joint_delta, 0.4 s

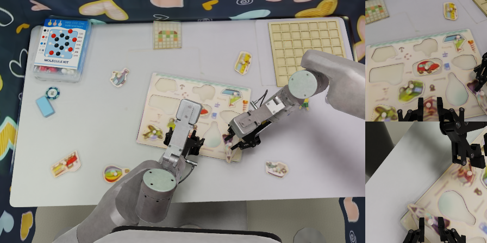R joints 85 42 -124 -85 38 -17 52, 312 -112 33, -35 54 -76, 84 54 0, 22. L joints 3 17 48 -130 -60 57 69, 320 10 83, 64 -23 -73, -33 -94 0, 22. Camera 135 13 839, 28 1 -96, 1 -100 -1

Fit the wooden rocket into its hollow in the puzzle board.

R491493499501494503487496 L500500500500500500500501
